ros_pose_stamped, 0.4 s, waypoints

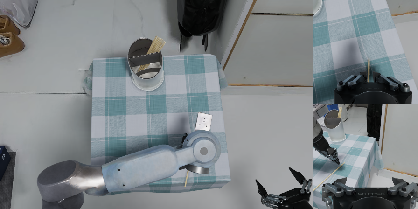R 302 -320 172, 77 24 -59, 29 -96 -1, 103. L 442 -125 41, 31 -8 -95, -26 -97 -1, 16. Camera 174 17 1129, 35 -1 -94, -4 -100 0
right_pose: {position: {x: 0.3020, y: -0.3203, z: 0.1720}, orientation: {x: -0.882, y: -0.127, z: -0.449, w: 0.070}}
right_gripper: {position: 0.1034}
left_pose: {position: {x: 0.4416, y: -0.1251, z: 0.0412}, orientation: {x: 0.978, y: -0.129, z: 0.160, w: 0.018}}
left_gripper: {position: 0.0161}

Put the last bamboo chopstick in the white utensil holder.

left_pose: {position: {x: 0.4432, y: -0.1250, z: 0.0366}, orientation: {x: 0.983, y: -0.131, z: 0.127, w: 0.014}}
left_gripper: {position: 0.0157}
